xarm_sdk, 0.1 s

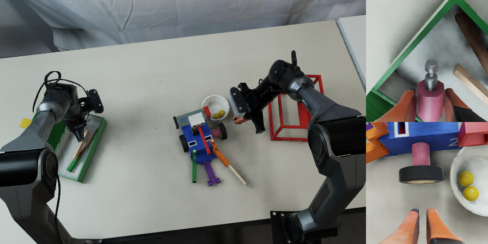R 326 -186 80, -11 43 -90, 99 11 -7, 0. L 394 325 49, 7 21 -97, -95 -29 -13, 22. Camera 9 -5 867, 39 -1 -92, -12 -99 -4
right.set_servo_cartesian([326.2, -186.4, 79.6, -175.6, -25.9, 94.6])
right.set_gripper_position(0)
left.set_servo_cartesian([394.3, 325.0, 49.0, -172.2, 10.3, -71.8])
left.set_gripper_position(188)

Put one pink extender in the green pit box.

right.set_servo_cartesian([326.2, -186.3, 79.6, -175.6, -25.9, 94.6])
left.set_servo_cartesian([397.0, 325.8, 28.2, -171.6, 10.8, -71.7])
left.set_gripper_position(0)
